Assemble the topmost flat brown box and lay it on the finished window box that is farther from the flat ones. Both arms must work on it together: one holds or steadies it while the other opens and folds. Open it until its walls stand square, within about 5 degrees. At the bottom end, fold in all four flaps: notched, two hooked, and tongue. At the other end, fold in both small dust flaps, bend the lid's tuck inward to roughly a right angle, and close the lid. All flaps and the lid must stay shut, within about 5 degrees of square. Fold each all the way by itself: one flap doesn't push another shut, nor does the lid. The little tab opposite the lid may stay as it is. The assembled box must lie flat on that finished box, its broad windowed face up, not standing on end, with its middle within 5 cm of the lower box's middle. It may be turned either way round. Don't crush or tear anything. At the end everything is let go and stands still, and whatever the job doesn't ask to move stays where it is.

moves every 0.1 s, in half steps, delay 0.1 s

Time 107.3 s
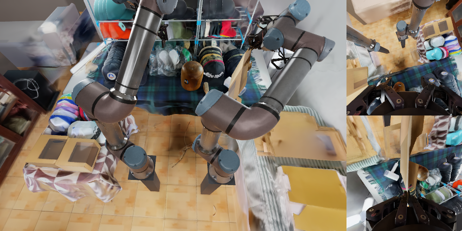C558 R601650463482586548409467526003 L477622428500600500407500538088

R294498565510510522498
R276496553508508525498
R266496539509508529498
R245494528508506531498
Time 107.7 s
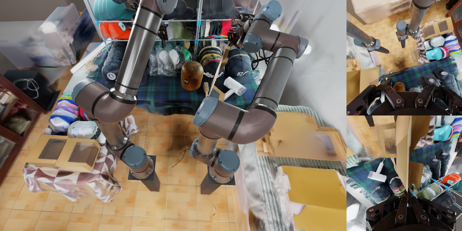C558 R573650471476582552414457528003 L477622428500600500407500538088

R298494516506504525498
R295494505505504528498
R302492493503504528498
R302492484501502529498
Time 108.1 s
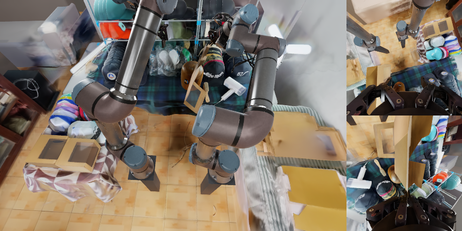C558 R547650473468577555421446528003 L477622428500600500407500538088

R313492479501502527498
R341494476500502523498
R381494479501500518498
R424496484501500512498
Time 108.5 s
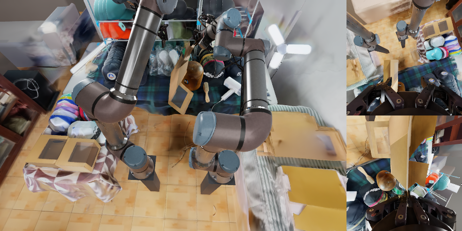C558 R526649471460573556427438529003 L477622428500600500407500538088

R456496489500500506498
R478496493
R488498495
R495498497
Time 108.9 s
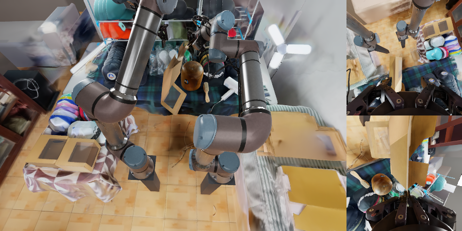C558 R520649470458572555429436529003 L477622428500600500407500538088

R498498499
hold
hold
hold
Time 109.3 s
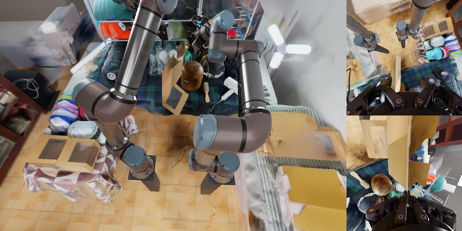C558 R520649470458572555429436529003 L477622428500600500407500538088

hold
hold
L510508498500500500477
L518516498500500502477
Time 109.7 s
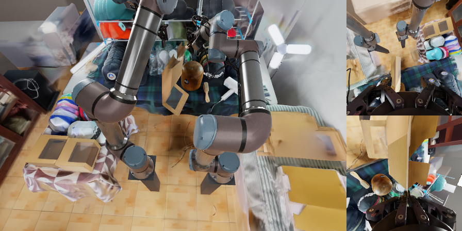C558 R520649470458572555429436529003 L477622428500600500407500538088

L528524497501500504477
L532526496
L536528495503500505490
L536530495
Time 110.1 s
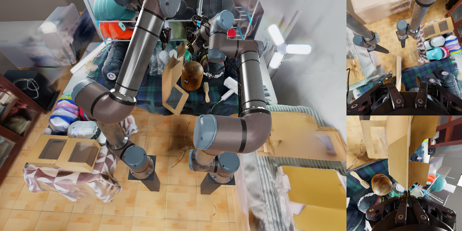C558 R520649470458572555429436529003 L480625428498600501407498538065

L538530495
L536530495503500505500
L536530495503500505478
L536532495503500505478
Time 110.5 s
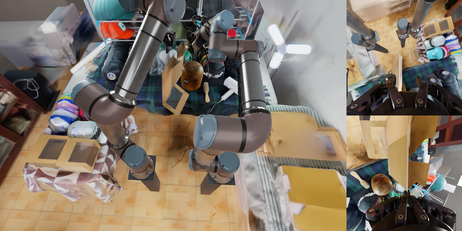C558 R520649470458572555429436529003 L484629427496600502408496538065

L534532495503500505478
L534534495
L534534495503500503490
L534534495503498503500
